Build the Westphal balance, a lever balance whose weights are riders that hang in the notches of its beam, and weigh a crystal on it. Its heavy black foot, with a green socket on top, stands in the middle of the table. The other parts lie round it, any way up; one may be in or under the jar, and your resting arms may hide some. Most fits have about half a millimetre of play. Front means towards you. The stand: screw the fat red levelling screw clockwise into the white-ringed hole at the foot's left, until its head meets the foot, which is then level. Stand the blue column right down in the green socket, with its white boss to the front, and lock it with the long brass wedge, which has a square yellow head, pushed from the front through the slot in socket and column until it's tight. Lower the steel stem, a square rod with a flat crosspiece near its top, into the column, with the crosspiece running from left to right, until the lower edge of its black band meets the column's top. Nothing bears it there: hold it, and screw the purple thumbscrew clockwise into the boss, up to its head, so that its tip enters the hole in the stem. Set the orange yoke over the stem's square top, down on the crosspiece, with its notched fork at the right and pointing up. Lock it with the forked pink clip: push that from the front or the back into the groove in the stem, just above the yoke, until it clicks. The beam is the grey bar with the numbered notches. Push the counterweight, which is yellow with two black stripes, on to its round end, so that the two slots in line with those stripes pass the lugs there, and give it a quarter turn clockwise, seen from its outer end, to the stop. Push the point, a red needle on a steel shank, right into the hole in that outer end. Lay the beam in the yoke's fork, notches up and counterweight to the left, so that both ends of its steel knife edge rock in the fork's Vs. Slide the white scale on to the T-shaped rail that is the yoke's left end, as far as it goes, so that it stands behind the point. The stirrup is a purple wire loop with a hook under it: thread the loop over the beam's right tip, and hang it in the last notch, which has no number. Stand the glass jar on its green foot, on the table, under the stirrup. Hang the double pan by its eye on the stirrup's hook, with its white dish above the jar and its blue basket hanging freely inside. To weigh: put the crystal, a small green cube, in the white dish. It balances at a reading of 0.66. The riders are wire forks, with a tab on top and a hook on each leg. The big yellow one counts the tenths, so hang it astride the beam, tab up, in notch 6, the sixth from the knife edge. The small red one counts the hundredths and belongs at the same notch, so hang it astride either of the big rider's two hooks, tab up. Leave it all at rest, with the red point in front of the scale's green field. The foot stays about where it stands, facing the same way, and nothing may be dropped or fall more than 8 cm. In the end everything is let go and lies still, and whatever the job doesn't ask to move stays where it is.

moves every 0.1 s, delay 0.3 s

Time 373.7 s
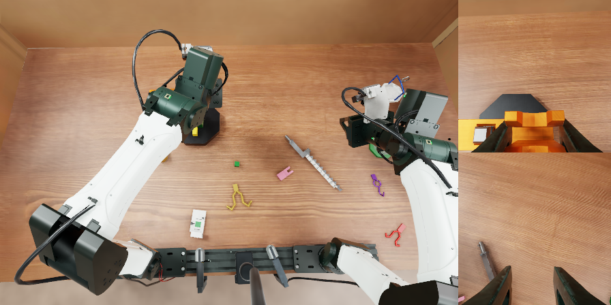C571 R577649323482575564596500526030 L484638343500572569600501499039

L500502501
L500502501
L499502501
L499502501
L499502501
L500502501
L500502501
L500502501
L499502501
L500502501
L500502501
L500502501
L500502501
L500502501
L499502501
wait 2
L500492494
L500479482
L499470478503499499500
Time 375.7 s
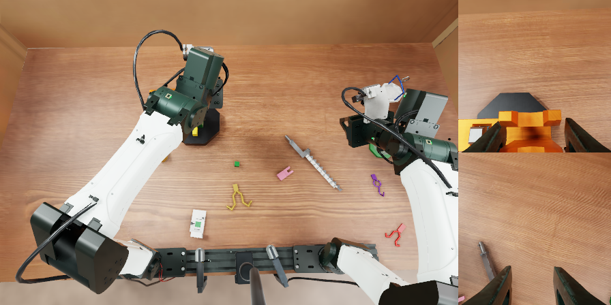C571 R577649323482575564596500526030 L485639343500573569600501499042

L501466485507499498500
L500468493508498497500
L498479497505498498500
L499486498504498498500
L500486498504498498500
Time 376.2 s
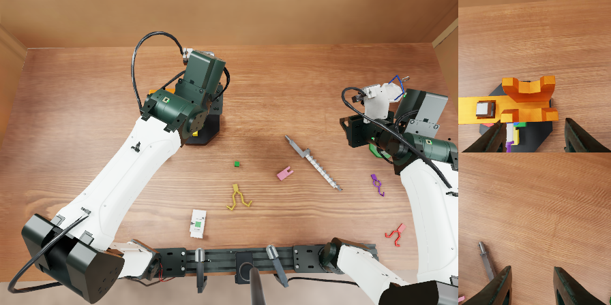C571 R577649323482575564596500526030 L485637338500575567600503497042

L499486499504498498500
L499486499504498498500
L500486499504499498500
L500486499504499498500
L500486498504499498500
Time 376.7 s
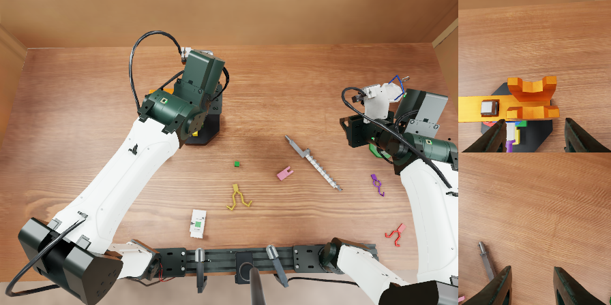C571 R577649323482575564596500526030 L484636337499574567600502498042

L500486498504499498500
L500486498504499498500
L500486498504499498500
L500486498504499498500
L500487499504499498500
L500490499503499499500
L500494501
L500497501
L500497501
L500497501
L500497501
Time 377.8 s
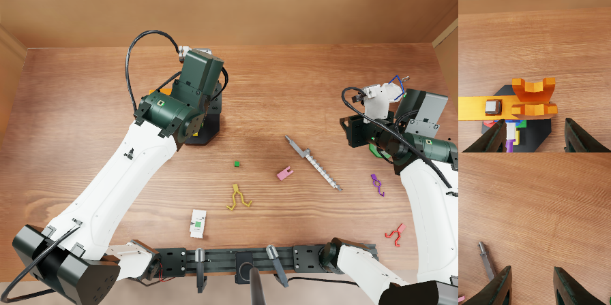C571 R577649323482575564596500526030 L484633337500573569600501499042

L500497501
L500497501
L500497501
L501497501
L501498501
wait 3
L509508491500505500523
L518517482500510500523
L514520481498509501512
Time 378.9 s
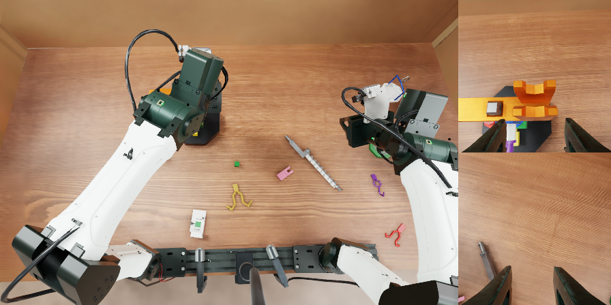C571 R577649323482575564596500526030 L484633337500572569600501499042

L515530477496512502500
L518535476496514502500
L523541468495517503500
L518535474495515504500
L518534474495515504500
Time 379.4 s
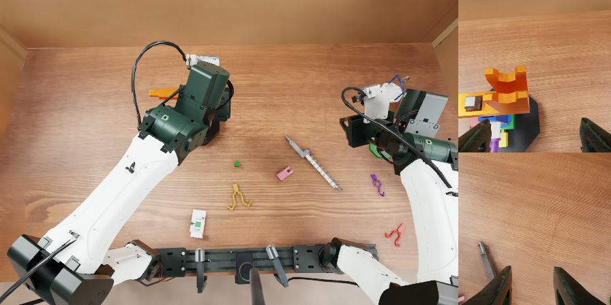C571 R577649323482575564596500526030 L490634333507569572600499491065

L520535473496516503500
L523540467496518503500
L517535473495515503500
L516535472495515504500
L519535472497516503500
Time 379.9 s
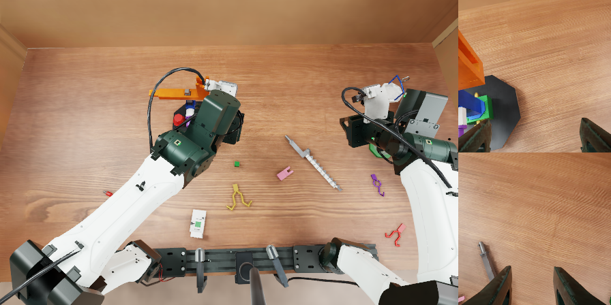C571 R577649323482575564596500526030 L499643324519569570597500474065

L522540466496518503500
L515536472496515504500
L515535472496515504500
L518535470497516504500
L521540465496518504500
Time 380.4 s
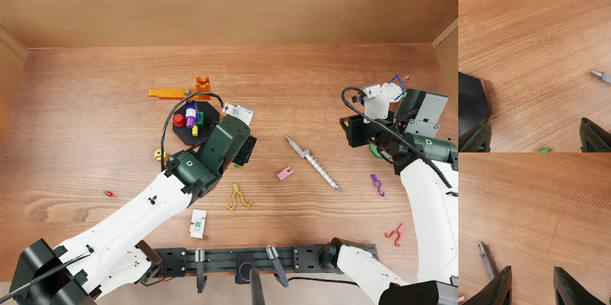C571 R577649323482575564596500526030 L508652315531569565590500457065

L514537471496515504500
L513539472495515505500
L515543470495516506500
L519549465495518506500
L512546469495515507500
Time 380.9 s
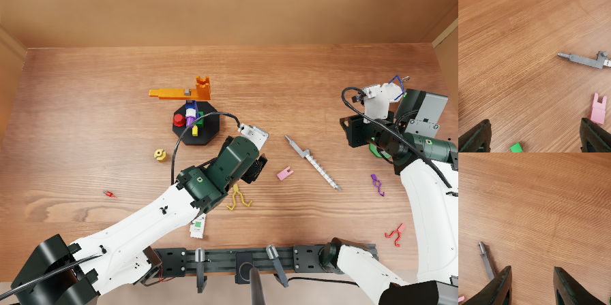C571 R577649323482575564596500526030 L517658306542568560582500443065

L511546469495515507500
L512544471495515506500
L512545470495516507500
L508544471495514508500
L503537476496511507500
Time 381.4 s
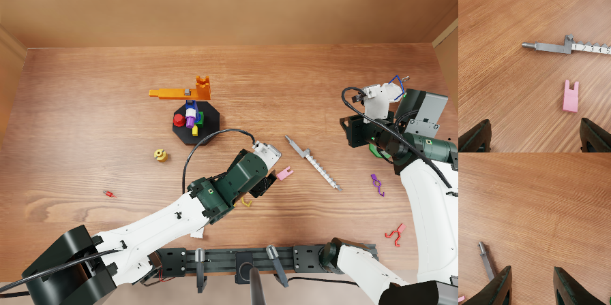C571 R577649323482575564596500526030 L526666298552567553572500430065

L502535484496508506500
L500535490496506506500
L499535491496506506500
L499532491496505506500
L499529491496505506500
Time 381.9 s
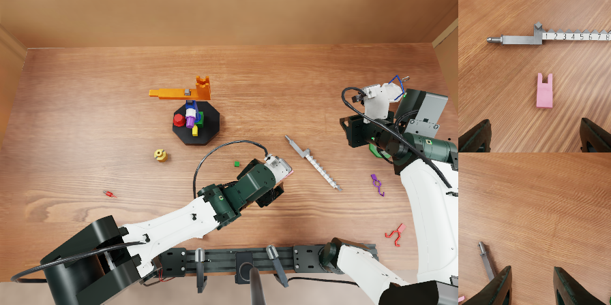C571 R577649323482575564596500526030 L532673292557568547563501422065

L499528492496505506500
L501525493497505504500
L502522494497505504500
L500520494497504504500
L499517494497504504500
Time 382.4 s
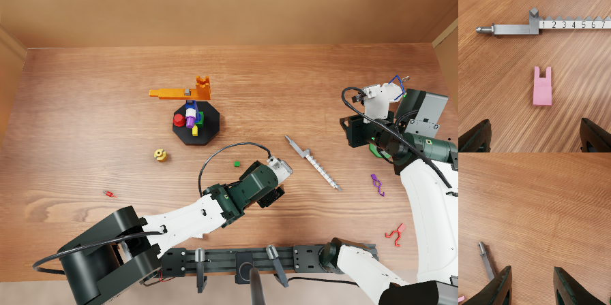C571 R577649323482575564596500526030 L534678292556569545562501421065

L500514494498504503500
L500513494498504503500
L500514494498504503500
L499514494498504503500
L499514494498504503500
L499514494497504503500
L499514494497504503500
L499514494497503503500
